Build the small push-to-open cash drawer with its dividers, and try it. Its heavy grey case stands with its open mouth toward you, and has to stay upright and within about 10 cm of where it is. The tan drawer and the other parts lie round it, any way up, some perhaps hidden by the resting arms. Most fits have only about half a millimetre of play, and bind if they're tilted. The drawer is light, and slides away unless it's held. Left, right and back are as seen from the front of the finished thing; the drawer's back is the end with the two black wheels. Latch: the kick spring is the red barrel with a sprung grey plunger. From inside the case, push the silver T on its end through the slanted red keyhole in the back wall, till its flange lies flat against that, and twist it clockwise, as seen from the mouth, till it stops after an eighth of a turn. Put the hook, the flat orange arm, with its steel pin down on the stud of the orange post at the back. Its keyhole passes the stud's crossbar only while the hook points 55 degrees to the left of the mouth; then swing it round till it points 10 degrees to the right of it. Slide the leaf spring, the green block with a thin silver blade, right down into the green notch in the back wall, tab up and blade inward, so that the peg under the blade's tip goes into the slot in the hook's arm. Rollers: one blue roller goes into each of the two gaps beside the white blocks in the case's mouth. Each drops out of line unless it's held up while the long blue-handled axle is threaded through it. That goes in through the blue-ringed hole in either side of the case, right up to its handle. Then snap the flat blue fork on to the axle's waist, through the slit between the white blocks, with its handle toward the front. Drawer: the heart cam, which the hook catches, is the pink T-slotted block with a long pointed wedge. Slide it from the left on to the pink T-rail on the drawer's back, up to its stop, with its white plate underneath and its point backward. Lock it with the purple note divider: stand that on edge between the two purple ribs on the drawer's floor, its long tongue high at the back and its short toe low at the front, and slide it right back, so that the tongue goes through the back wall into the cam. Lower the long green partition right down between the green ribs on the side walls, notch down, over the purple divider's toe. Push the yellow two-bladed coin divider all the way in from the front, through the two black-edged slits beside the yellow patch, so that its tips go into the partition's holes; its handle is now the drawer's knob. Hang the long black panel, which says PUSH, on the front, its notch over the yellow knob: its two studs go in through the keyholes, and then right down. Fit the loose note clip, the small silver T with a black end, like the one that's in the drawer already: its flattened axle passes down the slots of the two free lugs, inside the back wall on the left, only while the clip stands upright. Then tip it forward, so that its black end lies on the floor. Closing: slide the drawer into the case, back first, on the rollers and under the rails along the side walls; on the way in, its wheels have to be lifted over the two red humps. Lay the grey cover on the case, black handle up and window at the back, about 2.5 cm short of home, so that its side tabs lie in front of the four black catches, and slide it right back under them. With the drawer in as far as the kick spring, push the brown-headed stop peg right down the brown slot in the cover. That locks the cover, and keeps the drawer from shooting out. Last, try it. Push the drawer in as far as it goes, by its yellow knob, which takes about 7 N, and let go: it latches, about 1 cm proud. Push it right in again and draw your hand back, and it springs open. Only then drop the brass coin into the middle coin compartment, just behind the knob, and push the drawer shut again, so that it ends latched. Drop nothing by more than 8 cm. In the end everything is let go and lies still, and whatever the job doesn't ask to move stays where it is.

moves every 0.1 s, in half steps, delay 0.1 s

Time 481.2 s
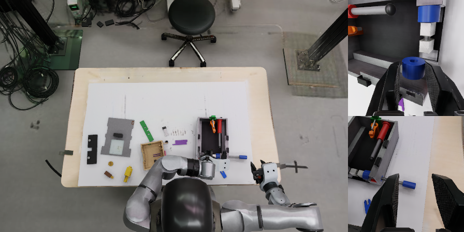C572 R582739285486557581598497519034e590672240 L541767296516586548496549413025e498706275

R503506480494500498500
R503506480494500500500
R501506478494500500500
R503508480494500500500
R503508478494500498500
R503508478492500500500
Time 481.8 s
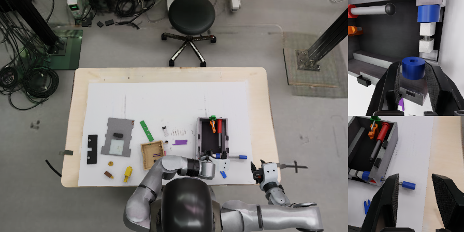C572 R582739285486556581598497519034e590672240 L541767296516586548496549413025e498706275

R501508478492500500500
R503508478492500500500 L502504500
R505508478492500498500 L502508498498498500490
R505508478492500498500 L502512498
R505508478494502498500 L502514496
R505508480494502498500 L502512496
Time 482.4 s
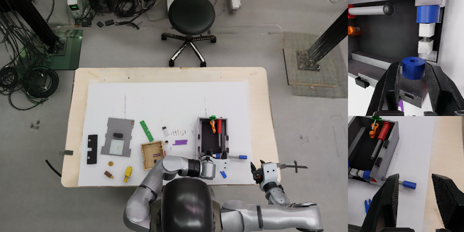C572 R582739285485557581598497520034e590672240 L541768296515587548497549413025e499706274

R503508480494500498500 L502506498
R501508478492500500500
R501508478492500500500
R503508478492500500500
R503508478492500498500
R503508478492500498500
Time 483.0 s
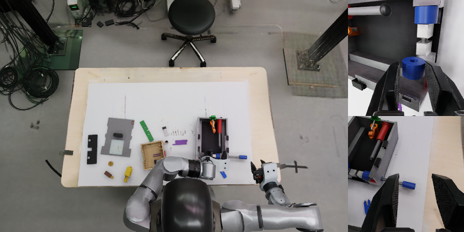C572 R582739285486556581598497519034e590672240 L542769295515587548497549413025e499707274

R503508478494500498500
R503506480494500500500
R503506480494500500500
R501508478492500500500
R503508478492500498500
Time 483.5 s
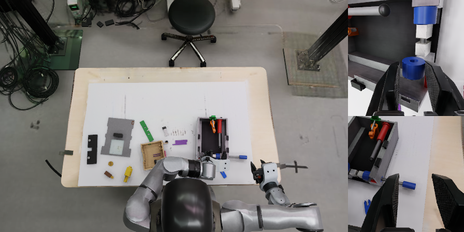C572 R582739285486557581598497519034e590672240 L542769295515587547497548413025e499707274

R503508478492500498500
R505508478494500498500
R503508480494500500500
R503508480494500500500
R503508478492500500500
R503508478492500500500
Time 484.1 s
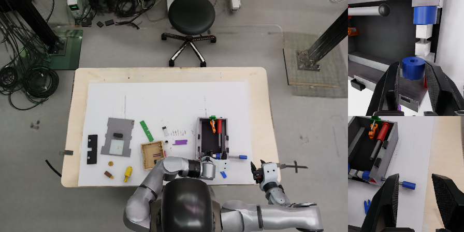C572 R582739285486556581598497519034e590672240 L542769295515587547497548413025e499707274

R503508478492500498500 L500502500
R505508478494502498500 L500506500
R505508478494502498500 L500508500
R503508480494500498500 L498508500
R501510478492498500500 L498508500
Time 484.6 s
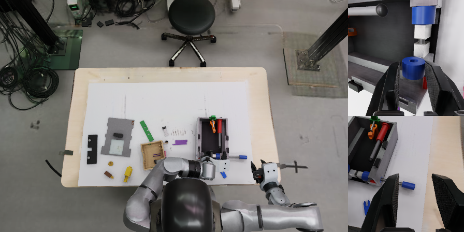C572 R582739285486556582598497519034e590672240 L542770295515587547497548412025e499707273

R501510478492498500500 L500508500
R503510478492500500500 L500504502
R503510478492500498500
R503508478492500498500
R501508478492500500500
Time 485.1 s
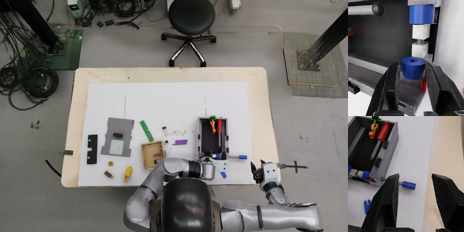C572 R582739285486556581598497519034e590672240 L542771295515587547497548412025e499708273

R503508478494500500500
R503508480494502498500
R503508480494500498500
R503508478492500500500
R501508478492498500500
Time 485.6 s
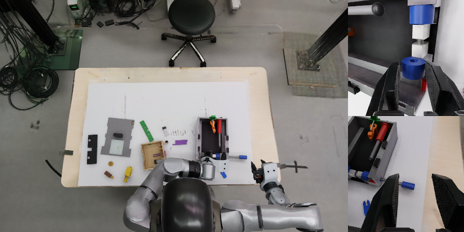C572 R582739285486556582598497519034e590672240 L542771295515587547497548412025e499708273

R503508478492500500500
R505508478492502498500
R505508478492502498500
R505508478492502498500
R503508480494500498500
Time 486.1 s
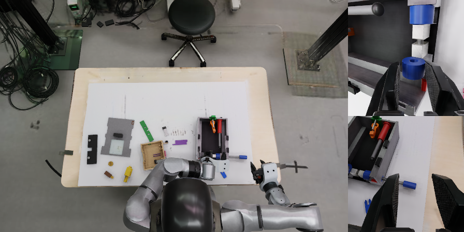C572 R582739285485557581598497520034e590672240 L542771295515587547497548412025e499708273

R503508480494500498500
R503508480494500498500
R501506478494500500500
R501508478494500500500
R501508478492500500500 L500506500
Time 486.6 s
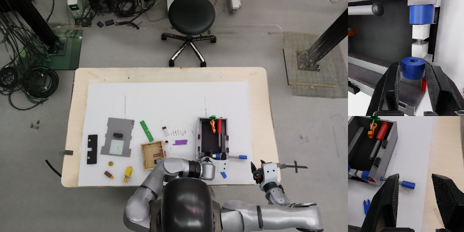C572 R582739285486556582598497519034e590672240 L542771295515587547497548412025e499708273

R501508478492498500500 L500512500
R501510478492500500500 L500514500
R503508478492500498500 L500516498
R503508478494500500500 L500516496
R503508478494500500500 L500516496
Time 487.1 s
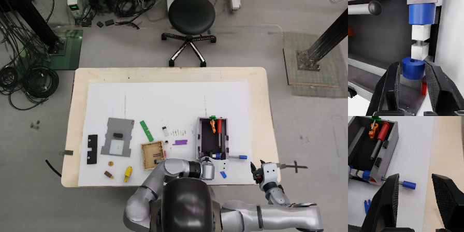C572 R582739285486557581598497519034e590672240 L542773296515586548497549413025e500708272

R505506480494500500500 L500514496
R503508478492500498500 L502508496
R505510478492500498500 L500506496
R505510478492502498500 L502504496
R505508478492500498500 L502504496
